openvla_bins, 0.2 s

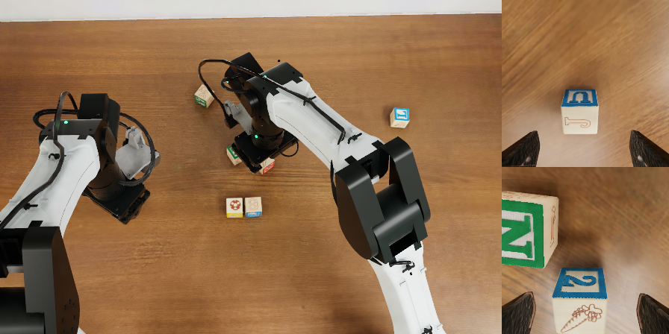R 26 -21 938, -3 39 92, 78 -57 27, 66. L -233 65 861, -2 41 91, 83 51 -21, 66. Camera 888, 3 -39 -92

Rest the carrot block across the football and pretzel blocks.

128 130 132 127 128 127 168 128 128 128 128 128 128 168
